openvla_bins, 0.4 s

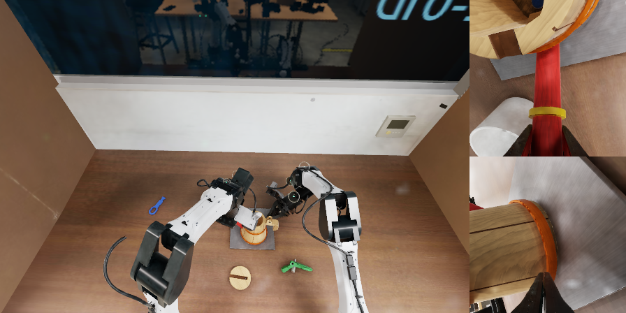R 137 239 922, -76 63 17, 45 32 83, 0. L -17 215 841, -3 48 88, -37 81 -45, 18. Camera 889, 1 -66 -75

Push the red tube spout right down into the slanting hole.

128 128 128 128 128 128 0 130 126 129 127 132 131 105
